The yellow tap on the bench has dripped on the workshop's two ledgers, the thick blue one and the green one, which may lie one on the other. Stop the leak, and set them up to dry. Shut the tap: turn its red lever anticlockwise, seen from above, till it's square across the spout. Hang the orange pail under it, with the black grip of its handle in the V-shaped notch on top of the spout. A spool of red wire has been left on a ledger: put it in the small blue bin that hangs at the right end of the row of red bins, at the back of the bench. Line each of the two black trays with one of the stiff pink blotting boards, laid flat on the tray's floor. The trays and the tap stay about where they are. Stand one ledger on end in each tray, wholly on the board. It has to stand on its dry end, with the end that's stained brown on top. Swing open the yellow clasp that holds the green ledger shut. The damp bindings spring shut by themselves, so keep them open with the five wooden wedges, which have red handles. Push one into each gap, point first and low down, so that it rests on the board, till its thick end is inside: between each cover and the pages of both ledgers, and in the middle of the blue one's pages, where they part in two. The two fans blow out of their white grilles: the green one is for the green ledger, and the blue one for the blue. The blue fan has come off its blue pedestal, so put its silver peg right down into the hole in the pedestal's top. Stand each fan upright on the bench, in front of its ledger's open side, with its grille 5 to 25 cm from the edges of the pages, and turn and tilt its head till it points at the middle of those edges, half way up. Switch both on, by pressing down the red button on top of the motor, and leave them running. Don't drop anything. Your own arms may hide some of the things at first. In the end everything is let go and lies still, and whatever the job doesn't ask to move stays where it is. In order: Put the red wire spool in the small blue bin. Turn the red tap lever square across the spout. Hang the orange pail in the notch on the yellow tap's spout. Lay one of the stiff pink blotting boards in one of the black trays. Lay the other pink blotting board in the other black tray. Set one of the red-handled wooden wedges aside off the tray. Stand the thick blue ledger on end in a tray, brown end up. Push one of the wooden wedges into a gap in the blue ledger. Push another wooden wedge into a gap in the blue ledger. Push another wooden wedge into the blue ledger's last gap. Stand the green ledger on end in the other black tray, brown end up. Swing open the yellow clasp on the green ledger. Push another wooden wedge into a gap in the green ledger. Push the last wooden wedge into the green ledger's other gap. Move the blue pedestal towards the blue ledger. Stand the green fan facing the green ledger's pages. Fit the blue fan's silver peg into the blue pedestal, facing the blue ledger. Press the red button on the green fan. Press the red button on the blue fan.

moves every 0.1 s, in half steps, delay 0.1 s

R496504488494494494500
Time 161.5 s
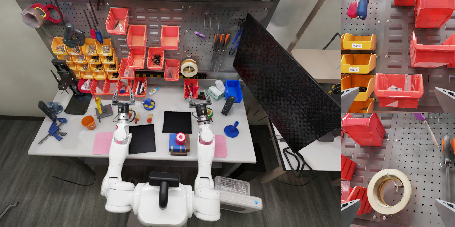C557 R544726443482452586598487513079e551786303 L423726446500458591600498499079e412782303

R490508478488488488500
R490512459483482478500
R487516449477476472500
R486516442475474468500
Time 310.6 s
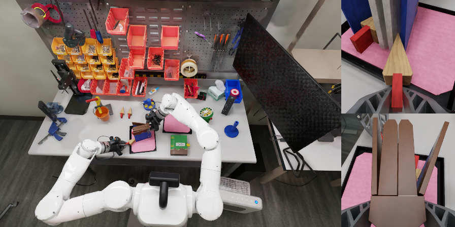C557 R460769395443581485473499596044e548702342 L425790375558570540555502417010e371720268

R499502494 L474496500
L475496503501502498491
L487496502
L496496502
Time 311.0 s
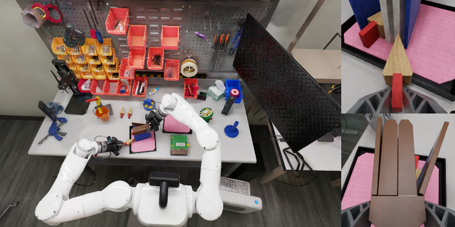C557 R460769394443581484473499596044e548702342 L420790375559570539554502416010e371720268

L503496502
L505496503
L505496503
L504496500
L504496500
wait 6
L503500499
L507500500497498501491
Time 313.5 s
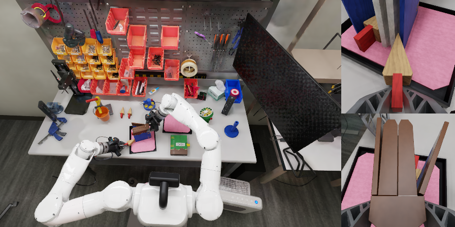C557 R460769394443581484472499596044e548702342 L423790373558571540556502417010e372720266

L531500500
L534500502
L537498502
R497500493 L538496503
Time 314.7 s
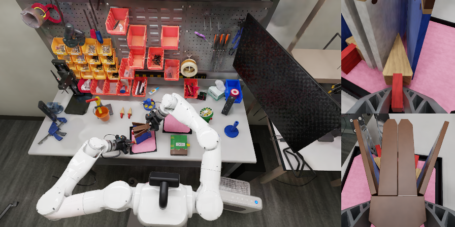C557 R461769395443581485473499596044e548702342 L435790377558571540555501417010e371721273

R498500496 L520500503
R497500493 L518500502
R498500496 L517502503
R498500496 L517502503
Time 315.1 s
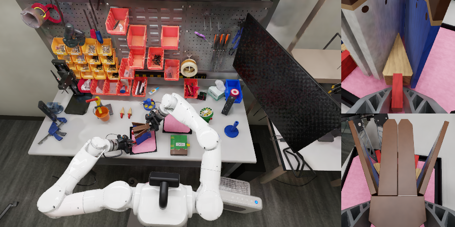C557 R460769394443581485473499596044e548702342 L437791378559571539555501416010e370721275

R498500496 L514506504
R498500496 L514508504
R499500494 L511506502500500500514
R499500494 L506504501500500500513
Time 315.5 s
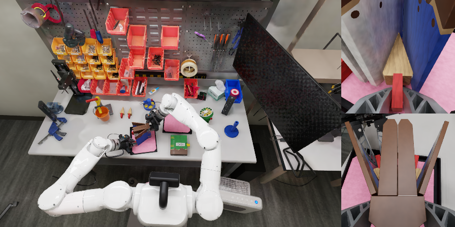C557 R460769394443581485473499596044e548702342 L439792379559570540555501416011e370721277

L504502498497500501510
hold
hold
hold
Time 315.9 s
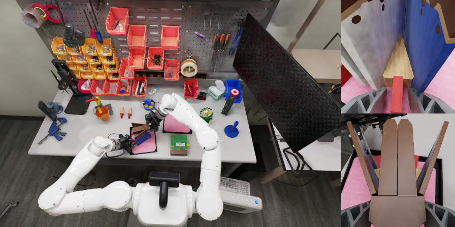C557 R460769394443581484472499596044e548702342 L440792379559571539555500417021e370721277

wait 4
L485484491
L471466482
L452462501502490501513
L442468521502482501513
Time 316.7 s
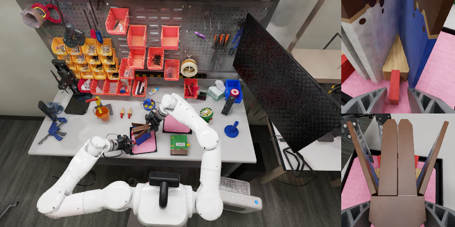C557 R460769394443581484472499596044e548702342 L437789376559571538555500417024e370721274

L428482556499468502507
L413492587495456504500
L412498601495450504500
L413496603495448504500
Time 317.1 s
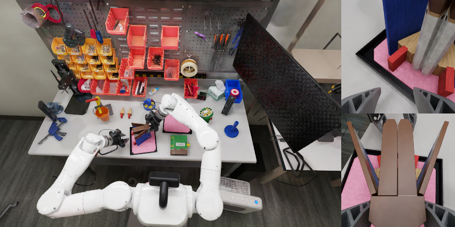C557 R460769394443581484472499596044e548702342 L422786389546573550574499433034e370721276

L417498597493448503500
L422498595493448503500
L454496594494450506500
L486492595494452506500
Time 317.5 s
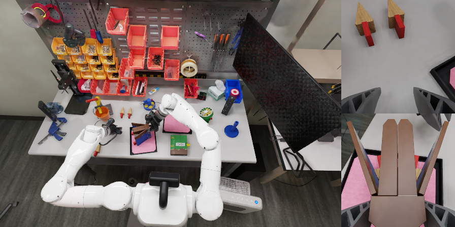C557 R460769394443581484472499596044e548702342 L406786408523577560594498466034e371721289

L542488577495464504500
L572484563496472502500
L574486543499484502500
L557488530499490502500e525508555
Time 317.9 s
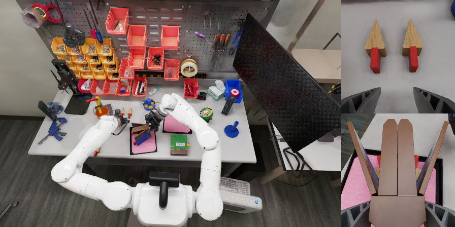C557 R460769394443581484472499596044e548702342 L415784423506580560599500490034e375720307

L524494515e512512526
L510498506
L493502500
L493500500
